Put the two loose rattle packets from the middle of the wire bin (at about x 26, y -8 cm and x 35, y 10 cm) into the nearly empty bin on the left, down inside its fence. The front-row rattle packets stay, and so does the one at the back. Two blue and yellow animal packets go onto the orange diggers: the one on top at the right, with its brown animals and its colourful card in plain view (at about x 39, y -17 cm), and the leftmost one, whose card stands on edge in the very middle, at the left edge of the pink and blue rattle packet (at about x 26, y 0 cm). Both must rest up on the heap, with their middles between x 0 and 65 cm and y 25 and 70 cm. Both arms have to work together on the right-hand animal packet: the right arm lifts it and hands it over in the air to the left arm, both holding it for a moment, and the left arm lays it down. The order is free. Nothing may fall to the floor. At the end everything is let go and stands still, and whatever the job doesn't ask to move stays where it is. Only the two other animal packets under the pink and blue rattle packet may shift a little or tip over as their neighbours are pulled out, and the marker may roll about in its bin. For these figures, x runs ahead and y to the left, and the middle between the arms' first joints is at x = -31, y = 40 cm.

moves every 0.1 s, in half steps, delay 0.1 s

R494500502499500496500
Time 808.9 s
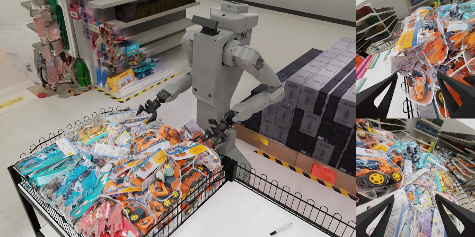C534 R437787681438536430421470554089e534774807 L543785616437536431438530573089e660760724

R491502505499500493500
R477504510495500486500
R465504512493500480500
R449506518492500473490
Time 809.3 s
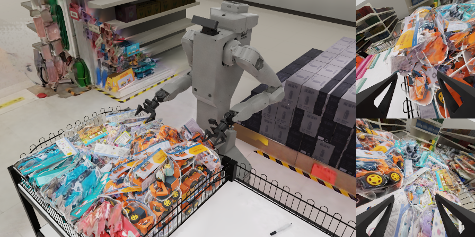C534 R432787683441539429419479555089e532775806 L543785616437536431438530573089e660760724

R441506518489498470490
R434504522488500468489
R434504522489500467495
R435504520489500464492
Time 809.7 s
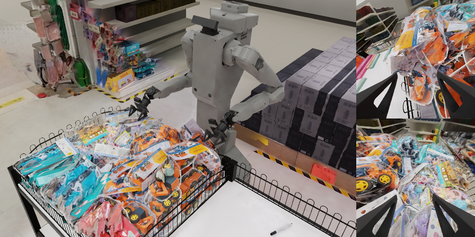C534 R420789688452546426417503556073e525777802 L543785616437536431438530573089e660760724

R434504519488498465495
R429502520489500467491
R431504521489500467494
R431502519488498465491e424496496
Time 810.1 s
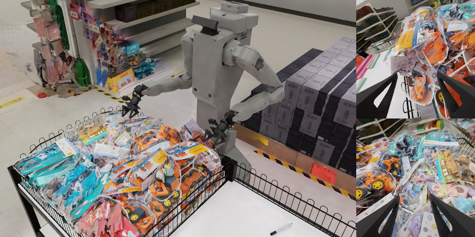C534 R407790692464551422421528554062e514779797 L543785616437536431438530573089e660760724

R432502520488498465494e416488505
R428502527491498468491
R425500527491500468495
R431502521489500467491
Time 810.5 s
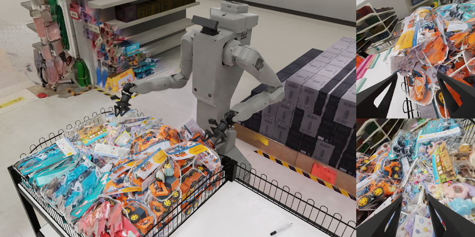C534 R392790697477552418430550551050e499777797 L543785616437536431438530573089e660760724

R438500518489500470494e412462533
R458502513493498480500e428460545
R458502522498500483496e434458546
R462504520498500483500
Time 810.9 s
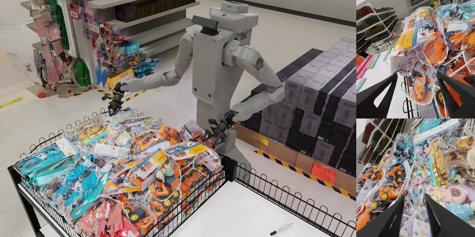C534 R384790699486548414440565546043e486773799 L543785616437536431438530573089e660760724

R468504518498500486500
R477500510495498488500e459470523
R490502504498498491500e467470529
R490504506500498494500
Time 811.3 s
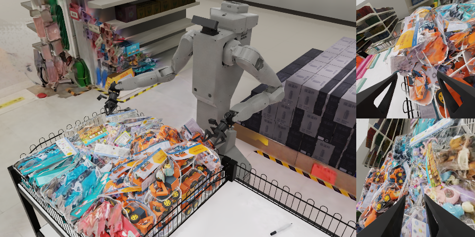C534 R379791700490547412446571544040e478768803 L543785616437536431438530573089e660760724

R485500510500500494500
R485502510498500491500e470468527
R487500506496500493500e463462533
R488500511502498496500
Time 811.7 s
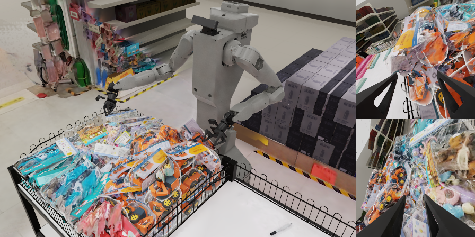C534 R377791700493545411449575542040e474764806 L543785616437536431438530573089e660760724

R486500515500500497500
R493502507e476468527
R501504501e480470526
R504504504
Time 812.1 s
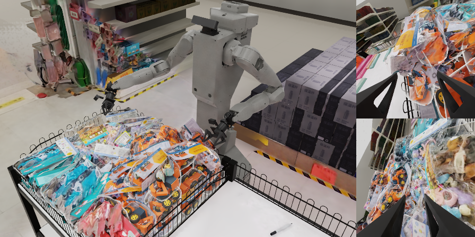C534 R376792701494545411450576542040e469759810 L543785616437536431438530573089e660760724

R492494509
hold
R504504502
R504504502
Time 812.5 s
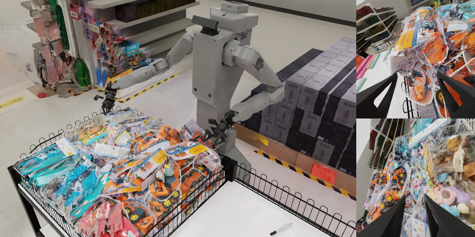C534 R374791703493546411450575543040e468757812 L543785616437536431438530573089e660760724

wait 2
R494510500
R489518499
R476538497501502499500e463472501
R463546495e451468496
R452548497
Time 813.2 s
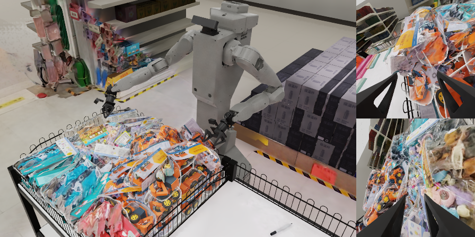C534 R374801701495547412452576543040e464755810 L543785616437536431438530573089e660760724

R442540495
R458532471
R476536452e469504450
R488530441e473506452
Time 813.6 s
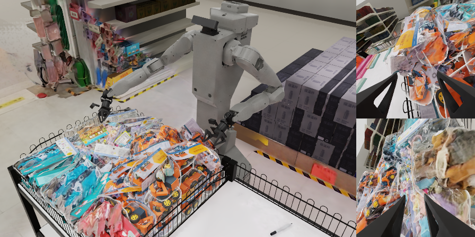C534 R365810699493548413450574545040e458754804 L543785616437536431438530573089e660760724

R489518443 L500498500
R481502455 L497488500497502500500
R491504463 L497478500496504501500
R495502480499500499461 L494460500493506501500
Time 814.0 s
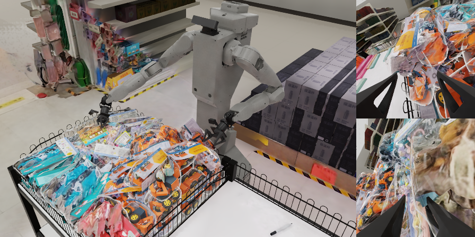C534 R364813689493547412450575544040e455755796 L542783616436535431438530573089e661760724

R498502491499500499460e487490498 L494448500490508501500
R497500497500500500475e486486505 L494434500487510503500
R499500499501500499495 L494428500487510503500
R494504505 L492426500486512502500
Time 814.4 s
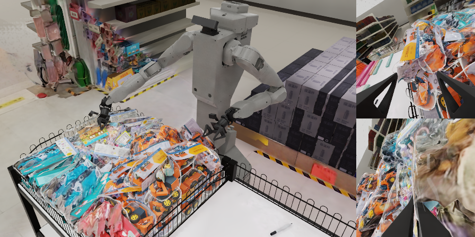C534 R365813687494545411451577541002e453755795 L541772615432529433442534574089e664759720

R494504505 L490424501484512503500
R497504503 L483428499483512502500
R497502503 L474432501481514503500
R496492504e488482513 L462442502480516505500
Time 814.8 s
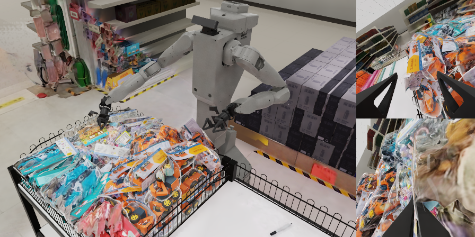C534 R365812687494545411451577542002e453754796 L539759616426521436447541574089e667759714

R494482505e486478518 L452446500478516506500
R487464509 L440456502478518506500
R487452506 L432462502477520504500
R489438502 L432466499477518504500
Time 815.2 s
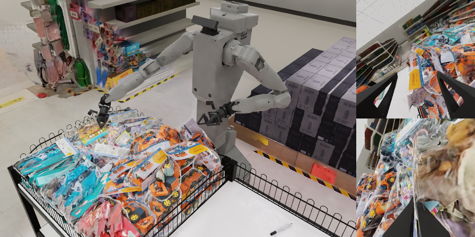C534 R365809688495548412453576544002e451751798 L528749617419509443454550573089e665763703

R490432504494502502499 L432466496476518506500
R491420502493502501499 L431464500476520506500
R496418501493502501499e486462539 L429466499474520504500
R500412500492502500499e483456542 L431464497474518504500
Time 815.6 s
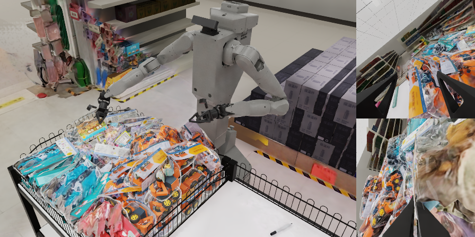C534 R364799689493547412454577544001e451748803 L515743617412497453461561569089e659769690

R501406501490502498499 L431464497476518506500
R501406499490502498499 L432464499476518506500
R507412496490502498499 L431464497476518506500
R509414495489500497499e487456533 L431466497476518506500
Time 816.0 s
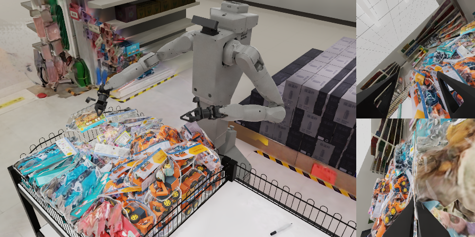C534 R364783690491544411457579543001e449741810 L501736618407487466467570563089e650773676

R509410495487500498499e482448534 L431468497476518506500
R510406494487500498499 L429474502477516504500
R516408485487502498499 L429480504479514503500
R533424474486502496499 L427486509481514503491
